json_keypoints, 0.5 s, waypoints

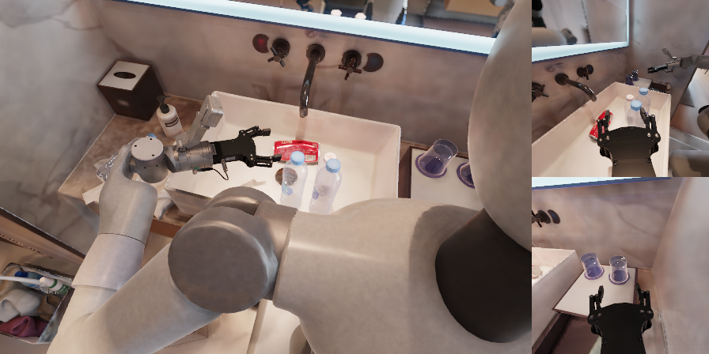R 356 -337 195, 93 22 -29, 23 -97 0, 71. L 304 253 287, 52 -84 -16, -85 -52 1, 71. Camera -95 159 804, 51 13 -85, 24 -97 -1
{"right": {"points": [243.6, -363.1, 229.0, 345.4, -293.1, 194.5, 365.8, -381.4, 194.6]}, "left": {"points": [241.6, 354.2, 306.7, 265.1, 229.6, 287.7, 342.2, 277.1, 286.9]}}

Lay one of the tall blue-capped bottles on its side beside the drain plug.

{"left": {"points": [221.8, 334.8, 287.3, 238.9, 207.8, 282.8, 318.6, 250.7, 283.1]}}
